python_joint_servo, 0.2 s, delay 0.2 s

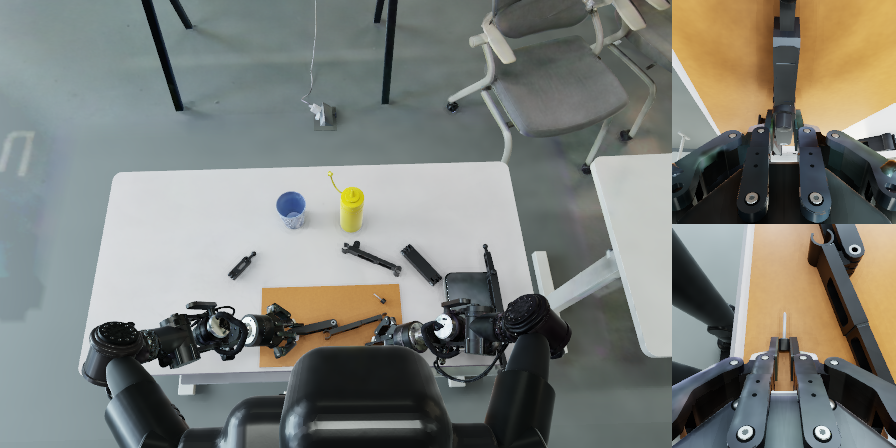R joints 62 -20 -38 73 58 13 -12, 244 -81 19, -3 64 -77, 100 4 0, 12. L joints -51 32 16 -80 -52 -5 12, 285 102 36, 15 -66 -74, 97 23 0, 20. Camera 34 -2 1272, 41 1 -91, 0 -100 -1
right.servo_j([1.084, -0.343, -0.658, 1.283, 1.011, 0.222, -0.204])
right.gripper.move(0.012)
left.servo_j([-0.894, 0.562, 0.277, -1.400, -0.912, -0.081, 0.208])
left.gripper.move(0.020)

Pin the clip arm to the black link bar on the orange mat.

right.servo_j([1.206, -0.427, -0.686, 1.460, 0.921, 0.172, -0.150])
right.gripper.move(0.000)
left.servo_j([-0.897, 0.564, 0.277, -1.406, -0.913, -0.074, 0.209])
left.gripper.move(0.007)
